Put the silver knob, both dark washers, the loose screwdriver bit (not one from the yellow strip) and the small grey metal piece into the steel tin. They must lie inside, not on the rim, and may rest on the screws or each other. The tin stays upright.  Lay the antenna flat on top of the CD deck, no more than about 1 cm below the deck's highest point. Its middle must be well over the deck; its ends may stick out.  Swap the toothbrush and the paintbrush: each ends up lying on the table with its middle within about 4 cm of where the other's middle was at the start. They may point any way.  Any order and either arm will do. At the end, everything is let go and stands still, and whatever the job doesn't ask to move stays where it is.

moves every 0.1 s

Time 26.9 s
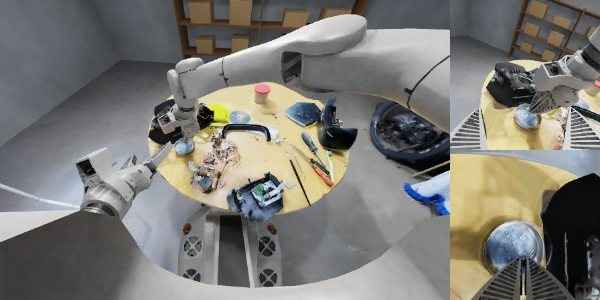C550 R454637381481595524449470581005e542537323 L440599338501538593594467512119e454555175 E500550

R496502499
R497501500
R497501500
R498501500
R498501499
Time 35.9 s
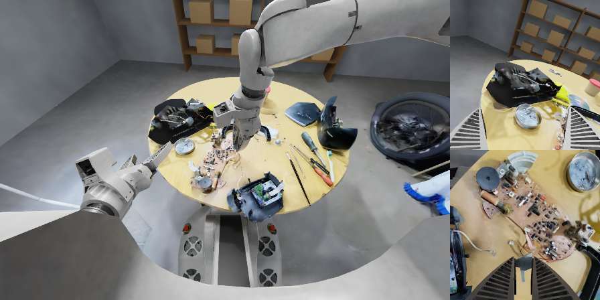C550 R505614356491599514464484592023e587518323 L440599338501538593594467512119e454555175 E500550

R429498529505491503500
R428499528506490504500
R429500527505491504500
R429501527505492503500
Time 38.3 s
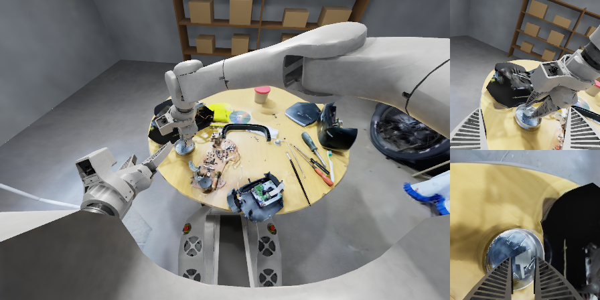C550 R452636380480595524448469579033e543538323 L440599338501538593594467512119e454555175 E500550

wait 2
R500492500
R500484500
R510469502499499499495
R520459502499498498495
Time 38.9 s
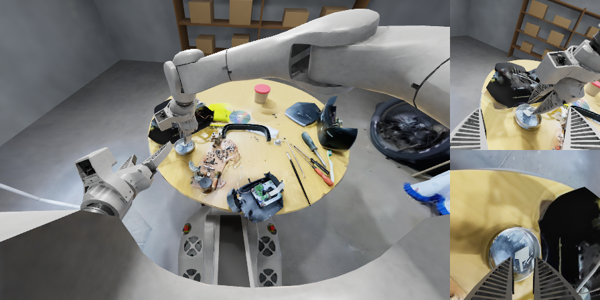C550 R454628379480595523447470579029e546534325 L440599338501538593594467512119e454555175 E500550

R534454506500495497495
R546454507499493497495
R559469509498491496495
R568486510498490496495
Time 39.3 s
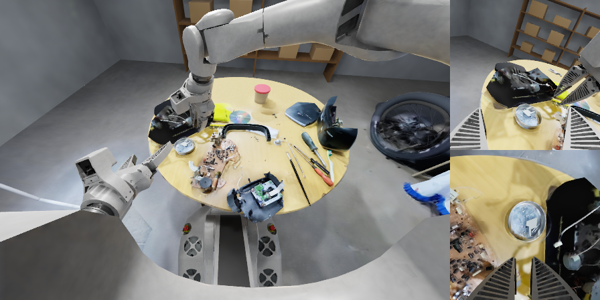C550 R472615380482597519437474573021e563522328 L440599338501538593594467512119e454555175 E500550

R572495510498489495500e556490496
R572496510498488495500e551492492
R572500508498487495500
R571499508498487494500
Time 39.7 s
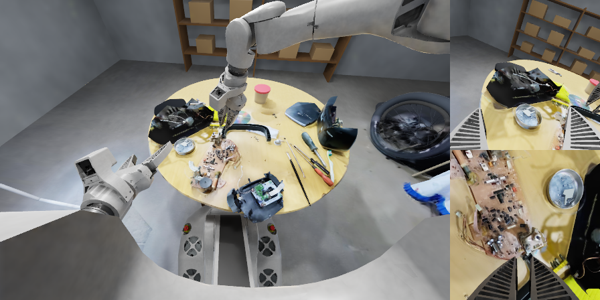C550 R500615383486598513423481561019e582519325 L440599338501538593594467512119e454555175 E500550

R571501507497487494500
R571502508498487494500
R572507508498487495500
R571509508497487495500
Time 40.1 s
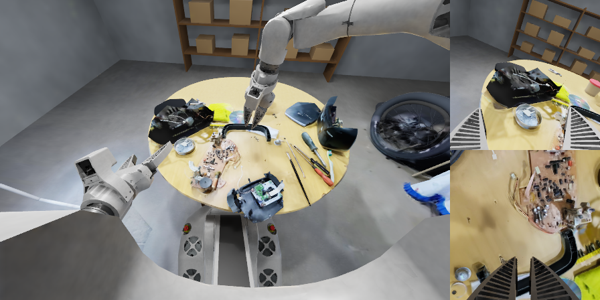C550 R527617386491599507411488545019e593519320 L440599338501538593594467512119e454555175 E500550

R571512507497488494500
R570515505497489494500e511502494
R569516504497490495500e509503495
R566511507499491496500
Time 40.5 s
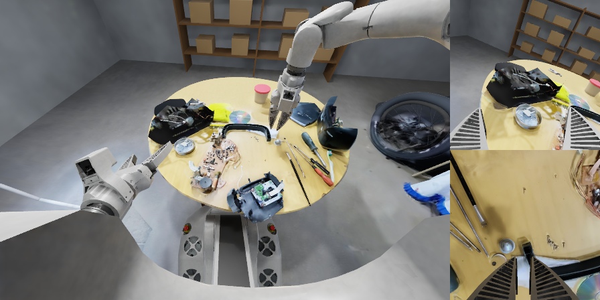C550 R554622388497600503405497530019e597520318 L440599338501538593594467512119e454555175 E500550

R557510505499493497500
R549512502498495498500
R534509501498497499500
R522506499
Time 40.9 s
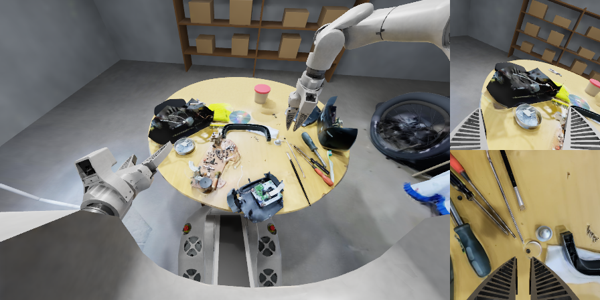C550 R572626390500600501403499524019e598523318 L440599338501538593594467512119e454555175 E500550

R509503499
R503501500
hold
hold
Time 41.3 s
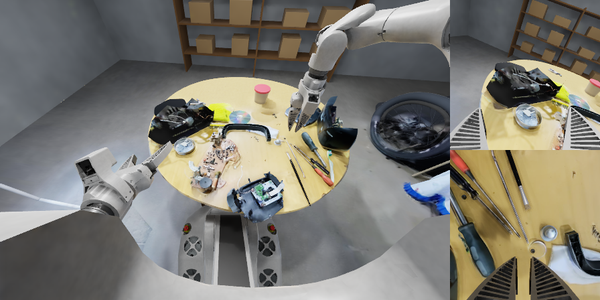C550 R573626390500600501403499524019e597524318 L440599338501538593594467512119e454555175 E500550

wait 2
R500515501500499499500
R500528501
R499524500
R499520500
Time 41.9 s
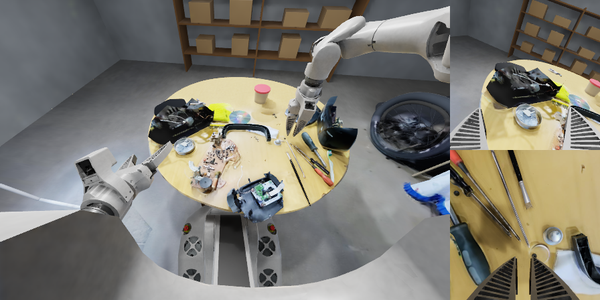C550 R573634390500600501403500523019e595528318 L440599338501538593594467512119e454555175 E500550

R499519501
R500518501
R495510502
R491504502
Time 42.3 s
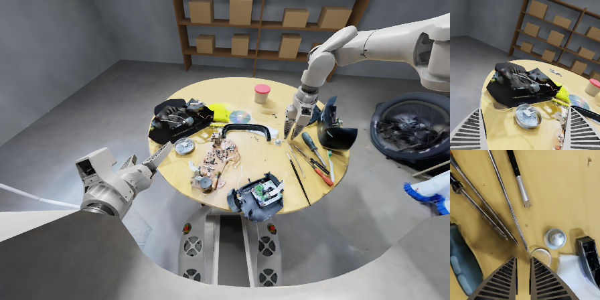C550 R572640390500600501403500523019e593531319 L440599338501538593594467512119e454555175 E500550

R491501503
R493501503
R494501502
R495500502
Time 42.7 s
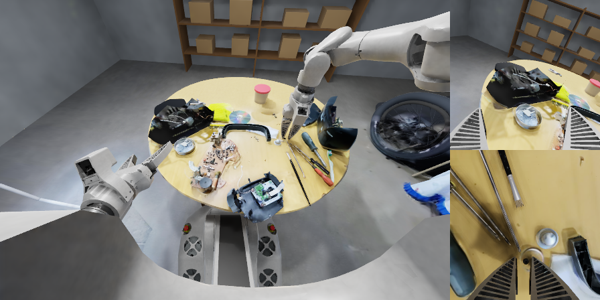C550 R569640391500600501403500523019e592532320 L440599338501538593594467512119e454555175 E500550

R497502501
R498504500
R499505500
R500504501
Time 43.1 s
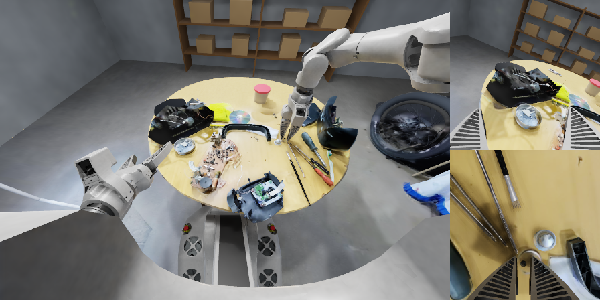C550 R569641391500600501403500523019e591532320 L440599338501538593594467512119e454555175 E500550

R501502502
R501502502
R501502502501500500495
R501502502501500500495
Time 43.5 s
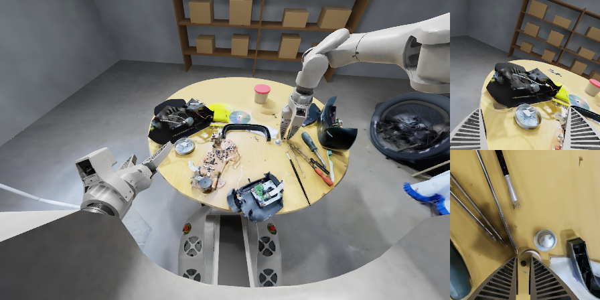C550 R569641391500600501403500523016e591532320 L440599338501537593594467512119e454555175 E500550

R500500500500500500495 B500500500
R500500500
R500498500
hold
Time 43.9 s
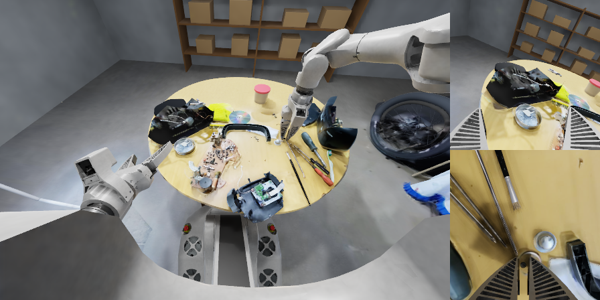C550 R568641390500600501402500522013e591532320 L440599338501537593594467512119e454555175 E500550

hold
R502498503
R503498505501502500500
R502500504
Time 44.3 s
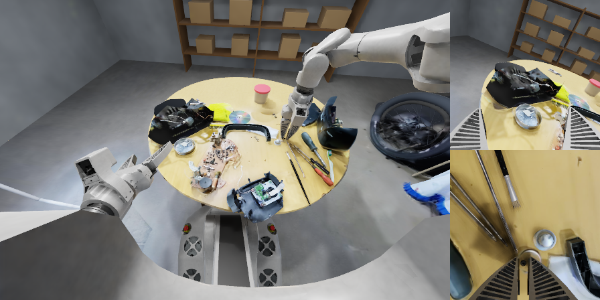C550 R569640391500600501403500523013e591532320 L440599338501537593594467512119e454555175 E500550

R501502502
R501502501
R501502501
R500502500
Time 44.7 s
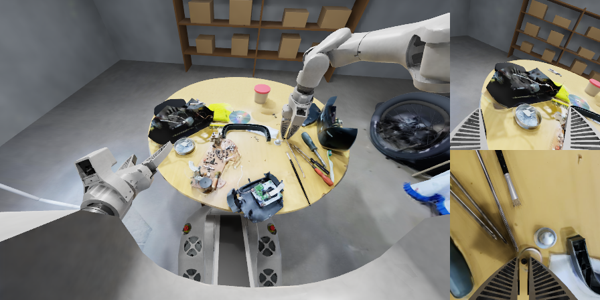C550 R569640391500600502403500524013e592532320 L440599338501537593594467512119e454555175 E500550

R500502500
R500502500
R500502500
hold
R500501500500500500495
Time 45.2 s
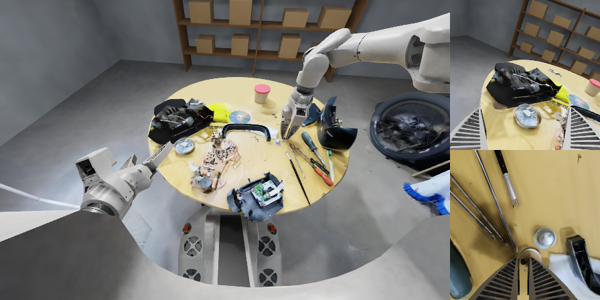C550 R569641391500600502403500524011e591532320 L440599338501537593594467512119e454555175 E500550

R501501500500500500495
R501501500500500500495
R501501500500500500495
hold
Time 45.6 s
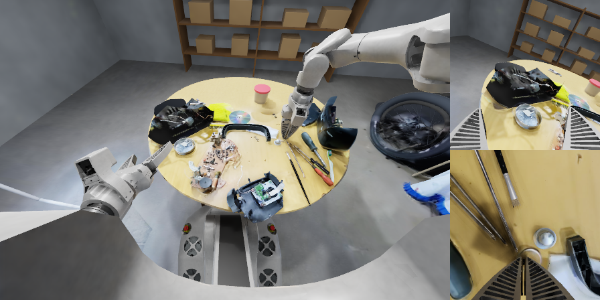C550 R569641391500600502403499524003e591532320 L440599338501537593594467512119e454555175 E500550

hold
hold
R500501500499500500509
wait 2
R498501499
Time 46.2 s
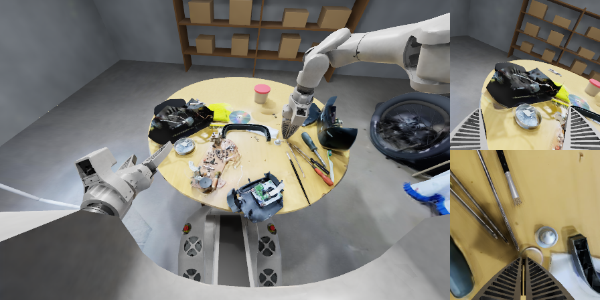C550 R569641392500600502403500524003e591533320 L440599338501537593594467512119e454555175 E500550

R498500499
R498500499
R498501499
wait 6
R499497499500500500516
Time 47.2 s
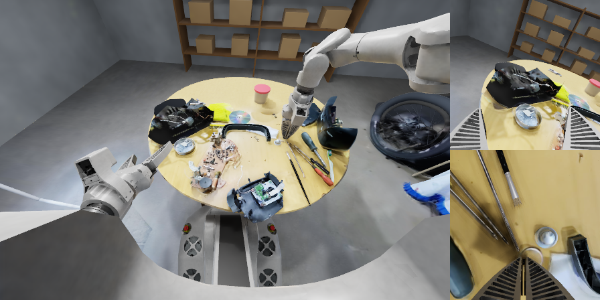C550 R569641391500600501403500524005e591533320 L440599338501537593594467512119e454555175 E500550

R499494499500500500516
R500489501500500500511
R503484504
R502488503
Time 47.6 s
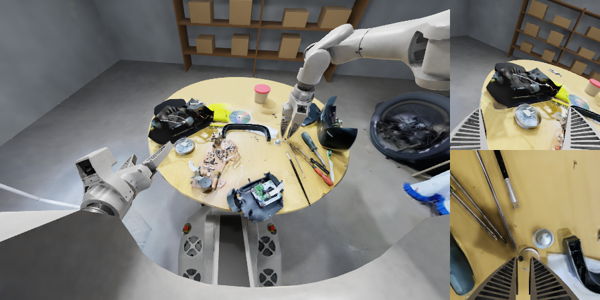C550 R568638391500600501403500524018e592531320 L440599338501538593594467512119e454555175 E500550

R502494502
R502498502
R502498502
R502498502
R502498502
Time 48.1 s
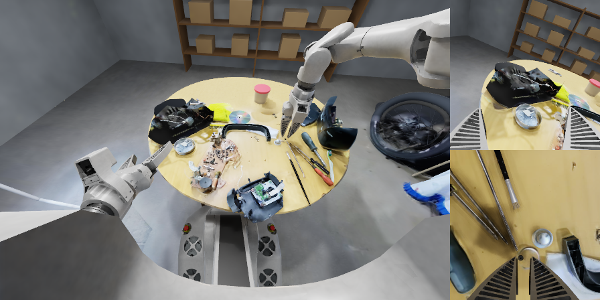C550 R568637391500600501403500523018e592530320 L440599338501538593594467512119e454555175 E500550

R502498502
R502499502
hold
hold
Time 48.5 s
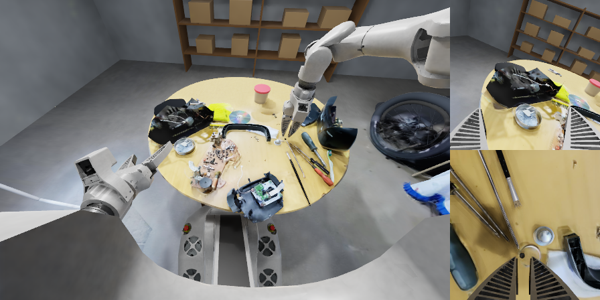C550 R569636391500600501403500524018e592530320 L440599338501538593594467512119e454555175 E500550

hold
hold
R500505498
R501508497
R502509497
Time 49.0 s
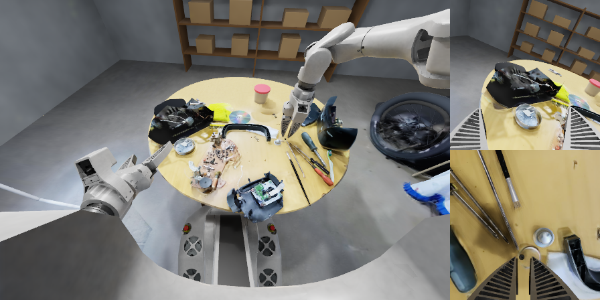C550 R569637391500600501403500523018e592530320 L440599338501538593594467512119e454555175 E500550

R503509497
R502507498
R501507498
R501508499
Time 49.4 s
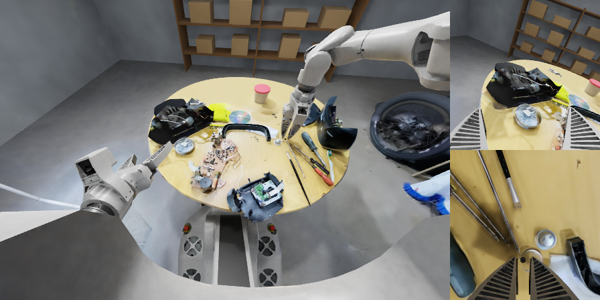C550 R569639390500600501403500524018e593531319 L440599338501538593594467512119e454555175 E500550

R501509499
R501508500
R501506500
R501504499
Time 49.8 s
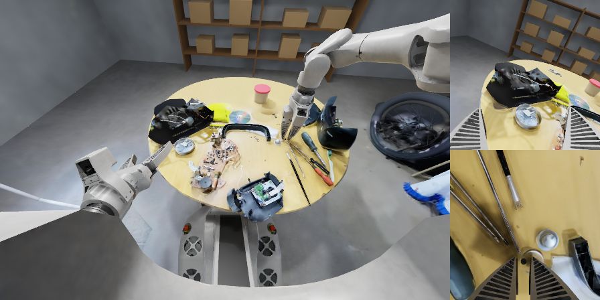C550 R569641391500600501403500524018e592532319 L440599338501538593594467512119e454555175 E500550

R500503499500499500495
R500503499500499500495
R500502499500500500495
R499502500
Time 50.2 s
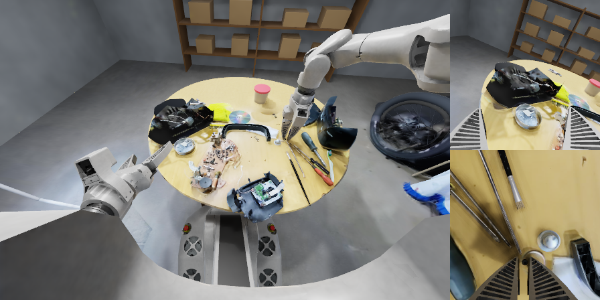C550 R570641390500600501403500523013e593532319 L440599338501537593594467512119e454555175 E500550

R499502500
R499502500
R499502499500500500495
R499502499500500500495
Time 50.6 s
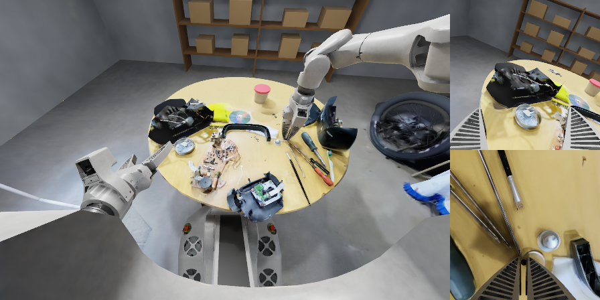C550 R570646383500600502403500523007e594537312 L441604330501537593594467512119e455560167 E500550

R499502500500500500495
R499502500500500500495
R499502500500500500495
R499502500500500500509
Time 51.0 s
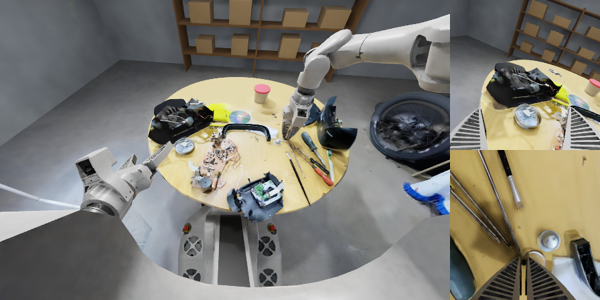C550 R570646383501600502403500523007e594537312 L441604330501537593594467512119e455560167 E500550

hold
hold
hold
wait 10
R499494500
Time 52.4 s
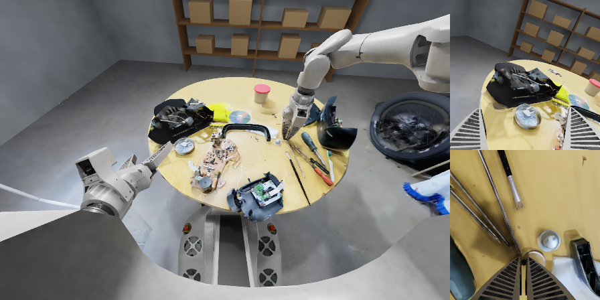C550 R570646383500600502403500523007e594536312 L441604330501537593594467512119e455560167 E500550

R499486500
R491474500
R482468499
R462470498502500502500
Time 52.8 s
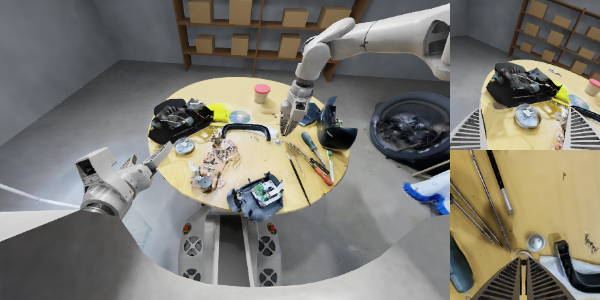C550 R563637381500600501403500523007e596531311 L441604330501538593594467512119e455560167 E500550

R447474497503500503500
R438475495504500503500
R436474495505500503500
R434474494505500504500
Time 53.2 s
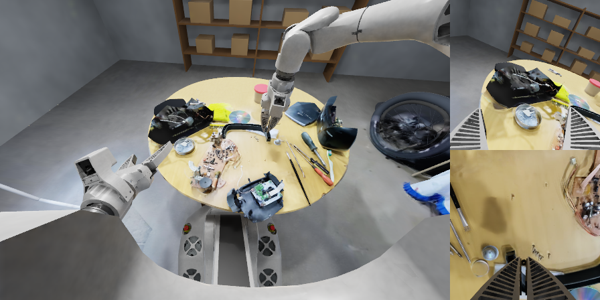C550 R539628378495600506403494523007e595525312 L441604330501538593594467512119e455560167 E500550

R433475494505500504500
R433479494505500504500
R431482493505499504500
R431488492505499504500
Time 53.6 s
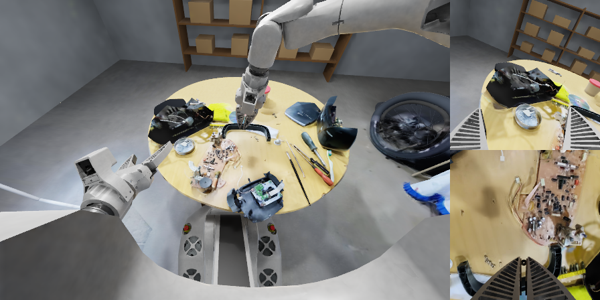C550 R512621375490599513403487523007e588522315 L441604330501538593594467512119e455560167 E500550

R429492492505499504500
R427496491505500504500
R427500489504500504500
R427502488503499504500
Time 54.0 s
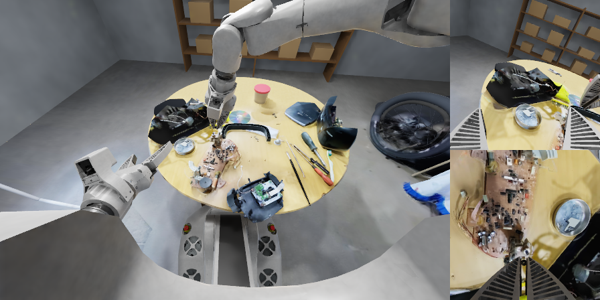C550 R485619372485597520404480521007e574522319 L441604330501538593594467512119e455560167 E500550

R427502489503499504500
R434509489503500503500
R441517490502500503500
R459530493
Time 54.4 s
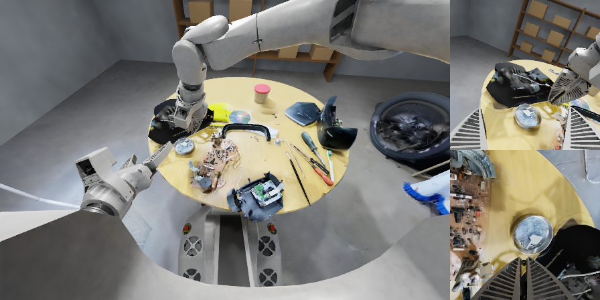C550 R461623369481595523405476521007e558528320 L441604330501538593594467512119e455560167 E500550

R475540496501499501500
R490542498
R495536498
R498527499
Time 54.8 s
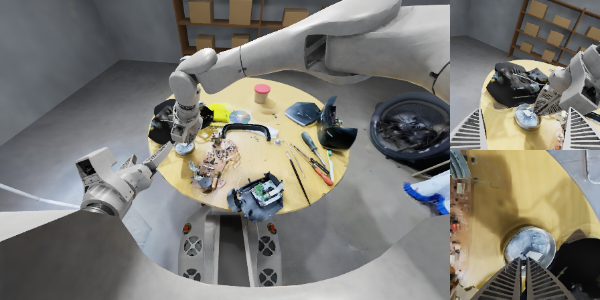C550 R457638368480595524405475520007e552536319 L441604330501538593594467512119e455560167 E500550

R499519499
R499510500
R500504501
hold
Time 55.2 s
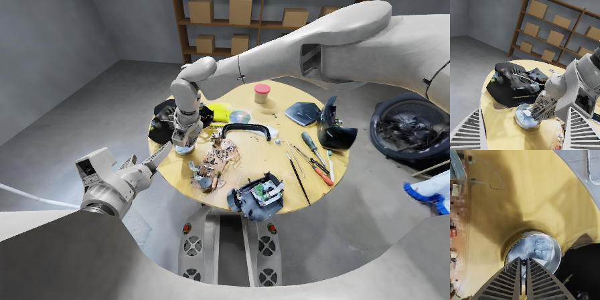C550 R456641368480595524405475520007e551538318 L441604330501538593594467512119e455560167 E500550

hold
hold
hold
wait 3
R500500500500500500514
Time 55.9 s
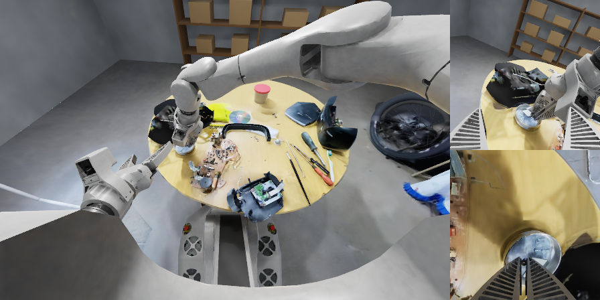C550 R456641368480595524405475520009e551539318 L441604330501538593594467512119e455560167 E500550

R500500500500500500510
hold
hold
hold
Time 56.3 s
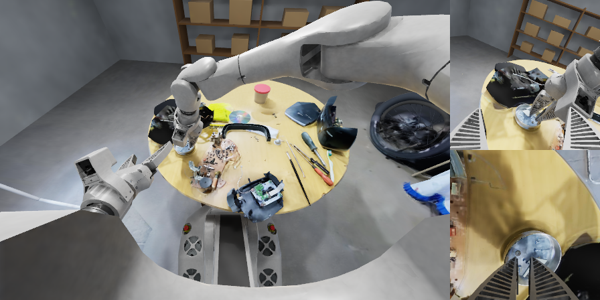C550 R456641368480595524405475520017e551538318 L441604330501538593594467512119e455560167 E500550

hold
R500492501
R500483501
R506465500500502500500
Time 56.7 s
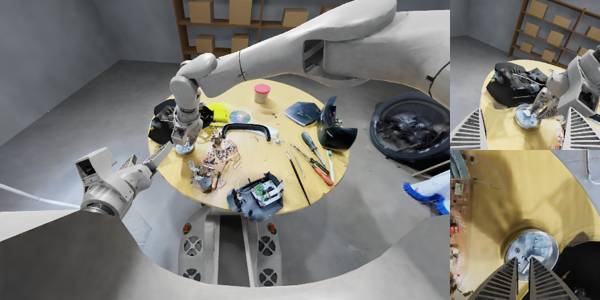C550 R457637368480595524405475520017e553536319 L441604330501538593594467512119e455560167 E500550

R512453499499504500500
R526451500498507500500
R538455500497509500500
R555473498497511499500
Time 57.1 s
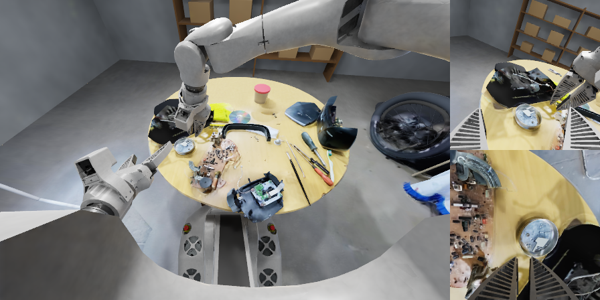C550 R468621366483596523407476529017e564526320 L441604330501538593594467512119e455560167 E500550

R566487497497512499500
R573496495495514499500
R574497495495515499500
R573499494495516499500
